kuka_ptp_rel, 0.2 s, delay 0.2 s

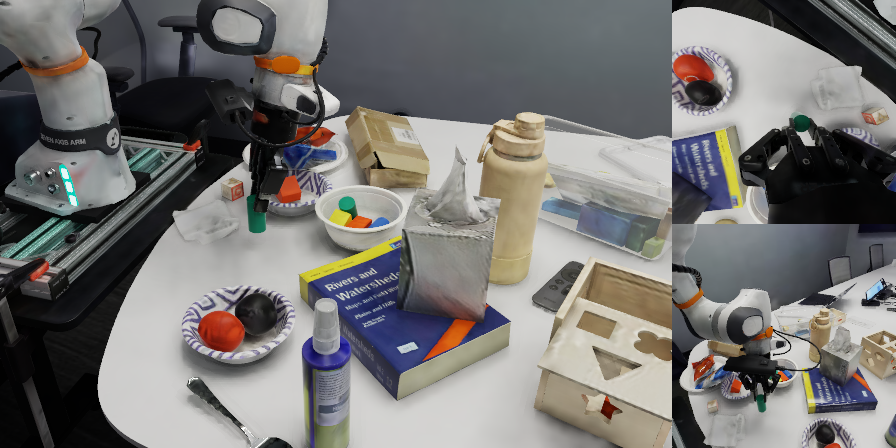R joints -2 -1 4 -160 -17 147 -19, 320 -12 88, -20 -17 -97, -59 81 -2, 29. Camera 689 -820 577, -24 82 -52, 96 28 0

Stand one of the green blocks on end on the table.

PTP_REL {A1 -0.68, A2 -0.01, A3 0.68, A4 0.04, A5 -0.10, A6 0.02, A7 0.11}
GRIP(0.4)
